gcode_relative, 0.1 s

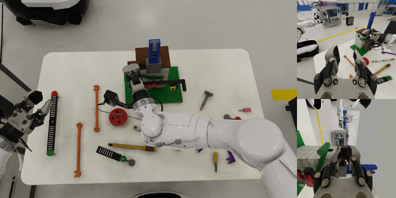R 606 95 207, 96 27 -1, 1 2 100, 16. L 469 356 281, 80 -59 -3, -59 -80 0, 41. Camera 186 53 897, 39 -2 -92, -6 -100 0

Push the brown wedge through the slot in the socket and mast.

T1 G91 G1 X0.1 Y-1.9 Z-0.2 A0.0 B0.0 C0.0 S11.2
T2 G91 G1 X0.0 Y0.0 Z0.0 A0.0 B0.0 C0.0 S39.6
